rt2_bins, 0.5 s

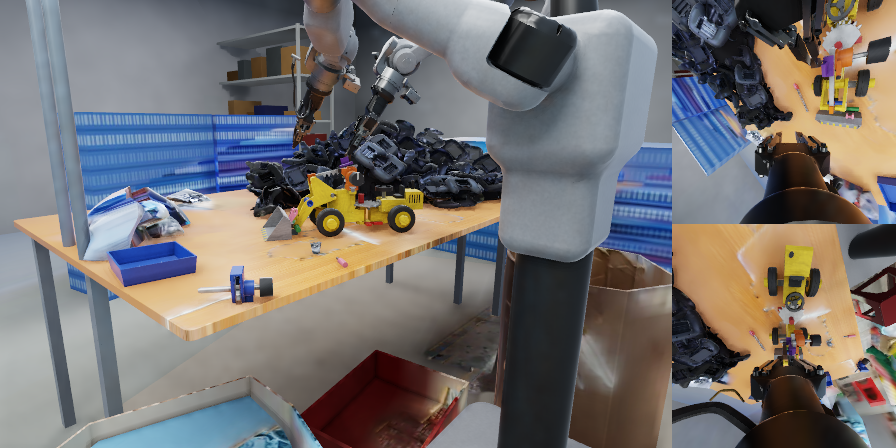R 552 -52 212, 30 43 -85, -83 55 -1, 9. L 675 37 242, 62 -8 -78, -61 58 -55, 30. Camera -249 853 295, 67 -71 -23, -73 -68 0

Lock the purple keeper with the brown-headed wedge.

0 128 128 122 128 128 128 255 128 128 128 128 128 128 164
